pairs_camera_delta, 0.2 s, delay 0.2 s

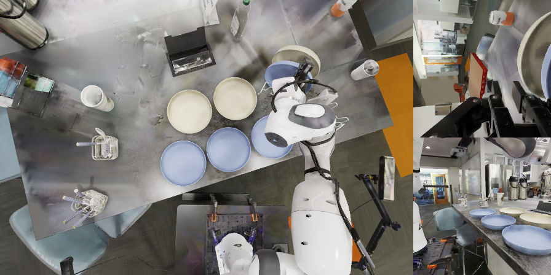R 349 -267 726, 44 -80 41, -14 39 91, 22. Camera 988, 6 -9 -99

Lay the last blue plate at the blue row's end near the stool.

position x=-14 y=+63 z=+47 rotation rx=+0.2 ry=-4.7 rz=+0.1 grip=+6
